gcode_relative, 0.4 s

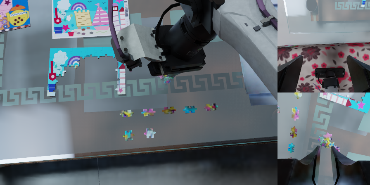R 424 -81 46, -9 48 -87, 97 25 4, 21. L 277 340 294, 50 -1 -87, -1 -100 1, 87. Camera 155 -28 704, 32 1 -95, -7 -100 -3

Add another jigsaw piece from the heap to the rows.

T1 G91 G1 X6.2 Y3.9 Z-12.6 A0.0 B0.2 C0.4 S22.0
T2 G91 G1 X0.0 Y0.0 Z0.0 A0.0 B0.0 C0.0 S87.0
